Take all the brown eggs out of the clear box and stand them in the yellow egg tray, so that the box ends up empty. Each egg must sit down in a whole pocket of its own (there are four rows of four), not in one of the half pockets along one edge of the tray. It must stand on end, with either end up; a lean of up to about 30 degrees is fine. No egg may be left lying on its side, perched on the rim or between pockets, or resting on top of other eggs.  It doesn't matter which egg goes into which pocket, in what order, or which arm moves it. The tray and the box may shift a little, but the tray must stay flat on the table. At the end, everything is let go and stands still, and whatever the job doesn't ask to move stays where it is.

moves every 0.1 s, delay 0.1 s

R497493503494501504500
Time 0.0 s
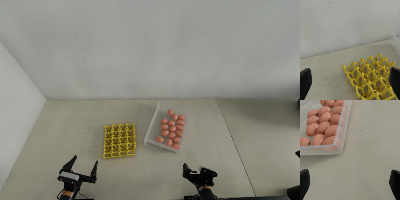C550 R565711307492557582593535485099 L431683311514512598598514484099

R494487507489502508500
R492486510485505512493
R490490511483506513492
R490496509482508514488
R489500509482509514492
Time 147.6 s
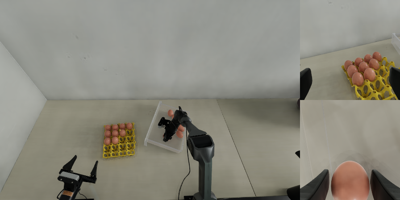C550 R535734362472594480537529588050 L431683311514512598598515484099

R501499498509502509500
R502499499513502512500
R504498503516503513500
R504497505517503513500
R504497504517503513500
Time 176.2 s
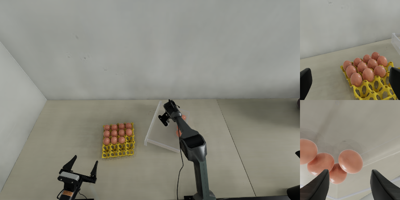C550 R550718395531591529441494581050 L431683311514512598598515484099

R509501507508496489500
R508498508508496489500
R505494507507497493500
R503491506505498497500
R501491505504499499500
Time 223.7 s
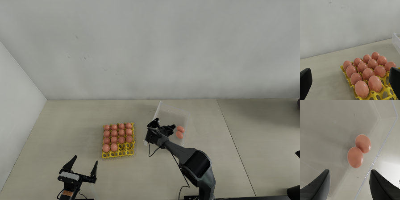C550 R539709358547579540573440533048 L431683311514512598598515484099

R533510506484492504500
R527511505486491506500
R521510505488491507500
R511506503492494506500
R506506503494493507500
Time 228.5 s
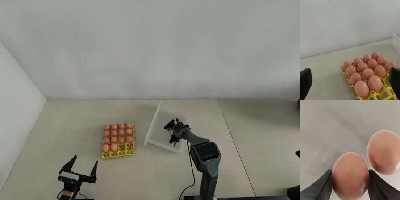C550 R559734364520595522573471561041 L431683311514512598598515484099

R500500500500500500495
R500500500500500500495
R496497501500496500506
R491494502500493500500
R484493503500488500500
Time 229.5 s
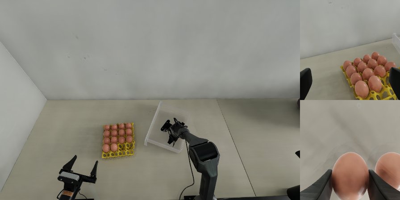C550 R552733366515596525558471577041 L431683311514512598598515484099

R466493507502476501500
R468495506501478501500
R476496504501484501500
R480498503500486501500
R482499502500488501500
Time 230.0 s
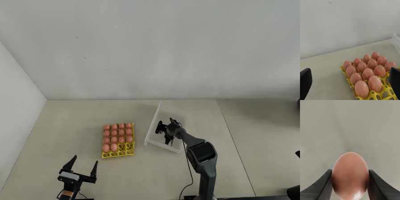C550 R542732368507596528534471589041 L431683311514512598598515484099

R482499503500488501500
R484499502501491501500
R486500502501492501500
R487501501501493501500
R487501502501493501500
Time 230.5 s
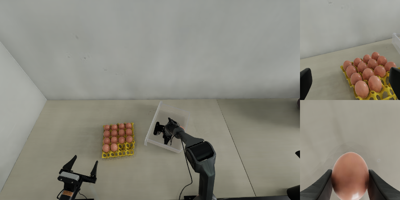C550 R538733369503596529523471593041 L431683311514512598598515484099

R487501502501494501500
R489500501501495501500
R492499500500497501500
R493499499500498501514
R494500499500499501508
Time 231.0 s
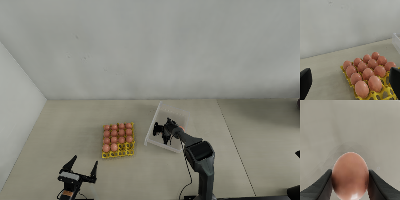C550 R536733370502596529518471594043 L431683311514512598598515484099

R495500498
R496499499
R497500499
R498500499
hold
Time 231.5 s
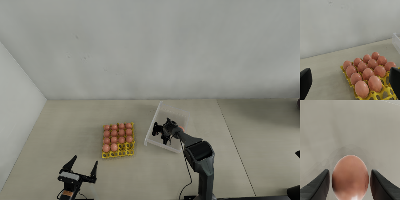C550 R534733370501596529518471594050 L431683311514512598598515484099

R499500499498499507500
R499500499496498514500
R499499499494497519500
R502499499494498520500
R502499499494498520500
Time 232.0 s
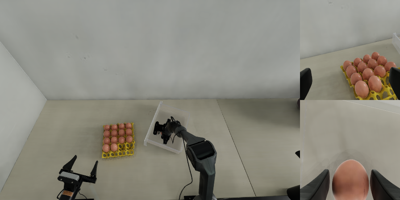C550 R532733370483595525520479596050 L431683311514512598598515484099

R502500497492497520500
R501501496492497521500
R500500496492497521500
R499499496492497522500
R499498497492496522500
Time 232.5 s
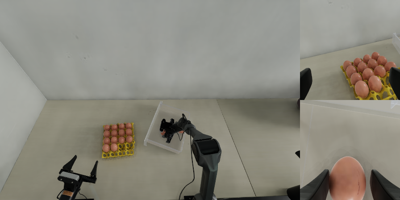C550 R533734370459590516522492597050 L431683311514512598598515484099

R500498497495497515500
R500498497497498509500
R500498497499499504495
R500499497499499502495
R501499498499499501492
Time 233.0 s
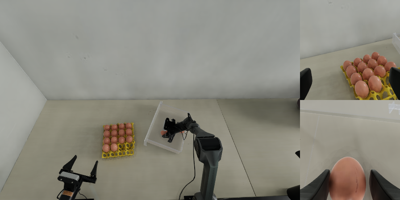C550 R532734370446583511520500598047 L431683311514512598598515484099

R502499497498499501492
R501499498498499501492
R501500499499500501492
R501500499500500500495
R501500500500500500495
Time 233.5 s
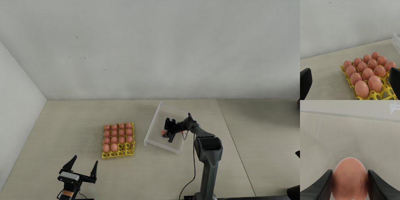C550 R532733370444583510520502598041 L431683311514512598598515484099

R500500500500500500506
hold
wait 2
R500491500
R500482500
R500470500
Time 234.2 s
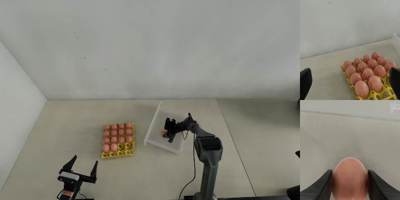C550 R532733369444583509520502598041 L431683311514512598598515484099

R500460501
R495459499503497497500
R490463497505494494500
R482471493509489490500
R474477490511486488500
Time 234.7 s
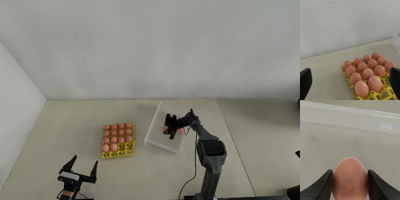C550 R531719369448585510514497599041 L431683311514512598598515484099

R470482489512484486500
R471485491513484486500
R471488492514485486500
R471488493515485486500
R470489493516485486500
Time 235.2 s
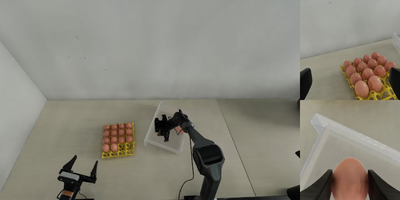C550 R518713362462592511487482597041 L431683311514512598598515484099

R469490492515485486500
R469492492515485486500
R469492492515485487500
R468491494516485487500
R467490495516484488500
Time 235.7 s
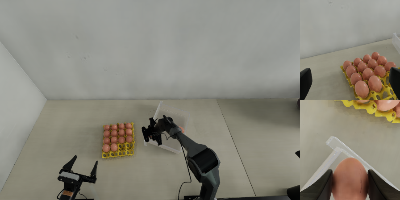C550 R507712357476595518462473588041 L431683311514512598598515484099

R466489495516484488500
R466490495516484488500
R465492494516484488500
R465494493515484488500
R465496493515484488500
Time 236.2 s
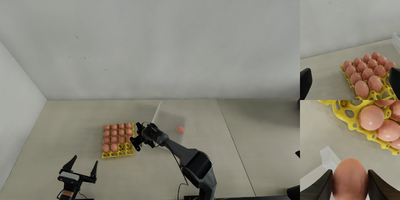C550 R493710352488593534435467568041 L431683311514512598598515484099

R465497492514484488500
R466498491514484487500
R466498490514484487500
R466499490514484487500
R466499490514483487500
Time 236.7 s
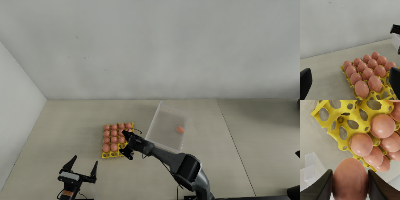C550 R480710347495587548415471544041 L431683311514512598598515484099

R468500491513483487500
R471500492513484488500
R480499495510488491500
R483499496510489491500
R484499497509489491500
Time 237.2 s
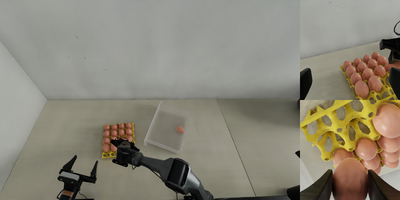C550 R470711343497580560405480522041 L431683311514512598598515484099

R485499497509489492500
R487499497509488492500
R487499497509488492500
R488501497509487491500
R492502498506491493500
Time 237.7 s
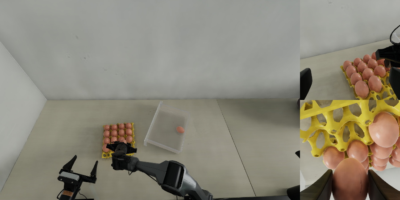C550 R466712343497574567401488509041 L431683311514512598598515484099

R493503498508489491500
R494504498510486489500
R494504498510485489500
R494503498509486490500
R494502498505490495500
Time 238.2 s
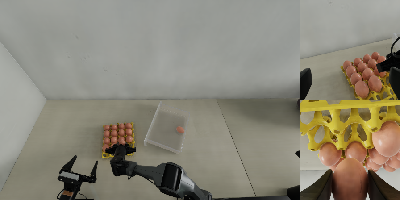C550 R465713342496567574400501494041 L431683311514512598598515484099

R494500498503494498500
R494500497501496499500
R494499497501497500500
R494500497501497500500
R494500498
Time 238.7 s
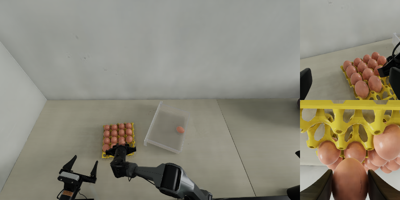C550 R464713342495565576401505489041 L431683311514512598598515484099

R495500498
R497500499
hold
hold
hold
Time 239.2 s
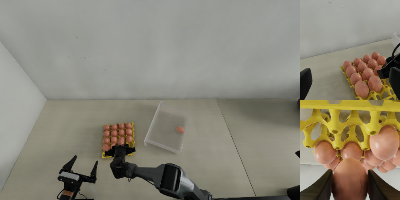C550 R463713342493564576401505487041 L431683311514512598598515484099

hold
R500510503
R500519506
R500525508
R500526507
R502522507
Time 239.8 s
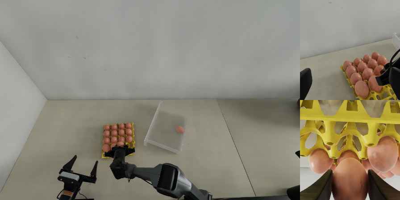C550 R462719342492564576401505485041 L431683311514512598598515484099

R503517505
R503512504
R503509503
R503506503
R503504503
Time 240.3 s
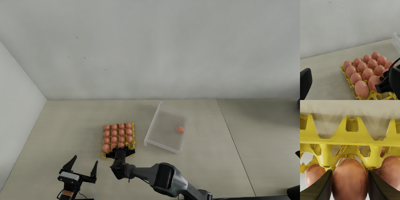C550 R462725343492564576401505485041 L431683311514512598598515484099

R503503503500501500514
R504501503500501500506
R503501503
R502501502
R503501502
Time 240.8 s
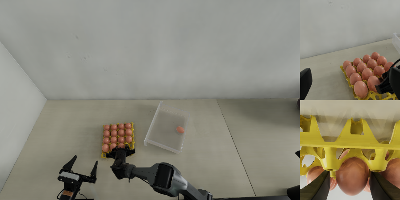C550 R462725343492564576401505485048 L431683311514512598598515484099

R503501502
R502501501
R501492499
R500484498
R500474496
R501464495
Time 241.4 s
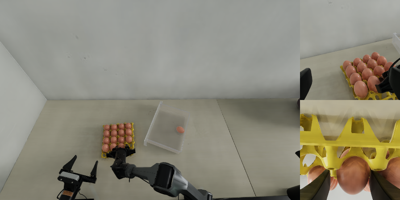C550 R462724343492565576401505485048 L431683311514512598598515484099

R513465500500506502500
R525470505499510504500
R535480509498516506500
R543488512497521507500
R547493513497524508500
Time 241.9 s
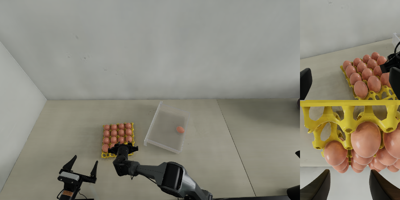C550 R469714345497565576400501495048 L431683311514512598598515484099

R547495513497525509500
R546496512497525509504
R545496512497525510500
R545497512497525509506
R545497512497525509500
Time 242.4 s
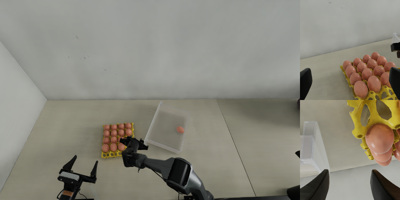C550 R487713352513568572404490527051 L431683311514512598598515484099

R545498512497525509500
R545498511497525510500
R545498511497525510500
R545499511497525509500
R544499511496525509500
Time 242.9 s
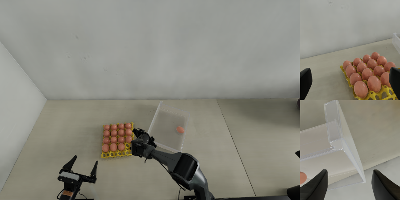C550 R505713359527574562421480558054 L431683311514512598598515484099

R544499510496524509500
R543499510497524510500
R541498511498524510500
R540498512498524510500
R540498512497524510500
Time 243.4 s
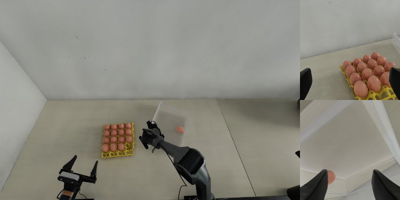C550 R523714364536580548446476581054 L431683311514512598598515484099

R540498512497525510500
R539500512497525510500
R539502511497524510500
R539504511497524510500
R525503507497516507500
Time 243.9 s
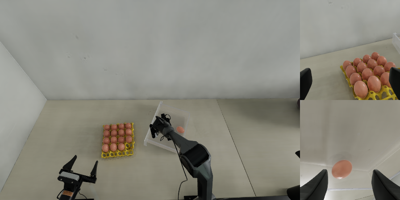C550 R543714371539587531482474595054 L431683311514512598598515484099

R522503506497515506500
R520503506497514506500
R519504506498513506500
R515503504498510505500
R511502503498510505500
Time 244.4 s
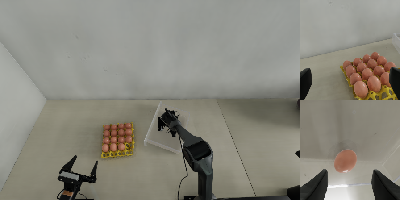C550 R551716374538590522501476597054 L431683311514512598598515484099

R508502503498510505500
R508502502498510505500
R508502502498510504500
R507502501498509504500
R503501501499506503500
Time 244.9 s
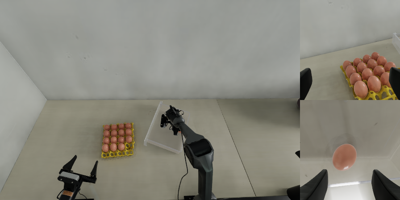C550 R557717376536592515515478596054 L431683311514512598598515484099

R502502500499506503500
R503502501499507504500
R504503501499508504500
R502502501499506503500
R499501500499504502500
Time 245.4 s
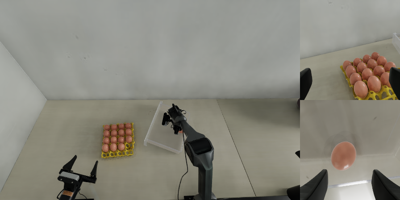C550 R559718376534593512523479595054 L431683311514512598598515484099

R497500499
R497499499
R497499499
R497499500
R498499500
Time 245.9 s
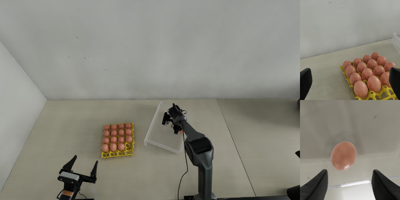C550 R559718376534593511525480595054 L431683311514512598598515484099

hold
hold
hold
hold
R503512499498503498500
R505522498497506496500
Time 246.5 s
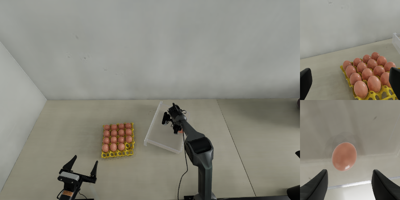C550 R558719376533594510526481595054 L431683311514512598598515484099

R505521497497506496500
R506520498497505496500
R505517500498504497500
R505515501499503497500
R504511500499502497500
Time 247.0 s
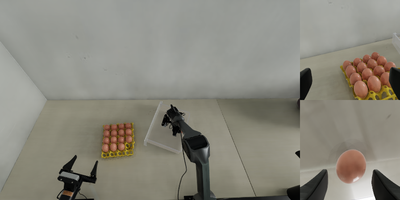C550 R560728375537593502534484593054 L431683311514512598598515484099

R504509502
R504508503
R504507503
R504507504
R504506504
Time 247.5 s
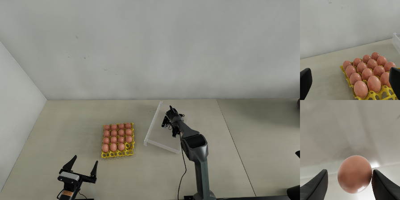C550 R561731374539592500535485593054 L431683311514512598598515484099

R504506503
R504507503
R503505502
R503504502
R503503501501499499495
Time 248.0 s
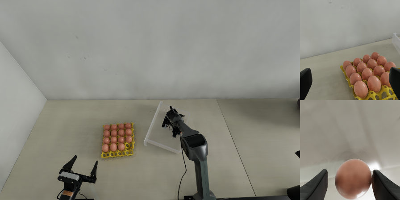C550 R562733375539592500535485592054 L431683311514512598598515484099

R503503501501499499495
R503502501501499500492
R502502501501499500492
R502502501501499499492
R502502501501499499492
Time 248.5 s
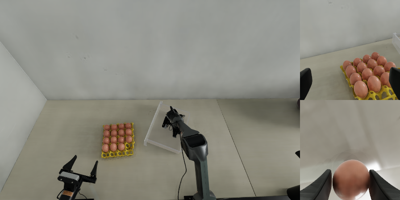C550 R562734375539592501535485592043 L431683311514512598598515484099

R501501501500499499492
R501501501500499500495
R501501500500499500495
R501501500500499500506
R499492499
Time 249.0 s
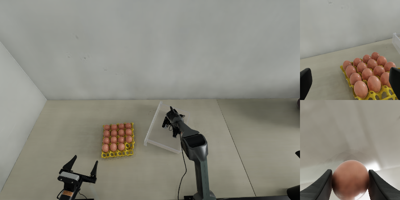C550 R562734375539592501535484592042 L431683311514512598598515484099

R496483498
R493471496502499501500
R490460496505497502500
R482457492507500505500
R475460489508503507500
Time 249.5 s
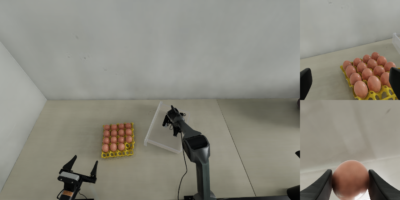C550 R561725375538592507533479592042 L431683311514512598598515484099

R465469485507506509500
R459476483507509510500
R457480482506510510500
R456483481508510511500
R455485482510509512500
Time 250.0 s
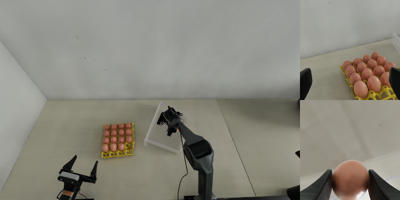C550 R547716369528595513544475586042 L431683311514512598598515484099

R455486483511508512500
R453487486512508513500
R453487486513508513500
R453488486513508514500
R453488486513508514500
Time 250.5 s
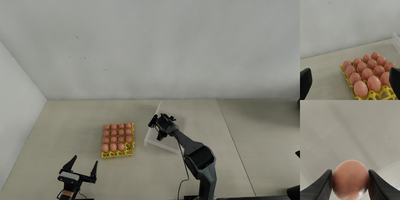C550 R531713362517596524557470577042 L431683311514512598598515484099

R454488486513508513500
R455488487513508512500
R455489487513508512500
R454490487513508513500
R455490487513507513500
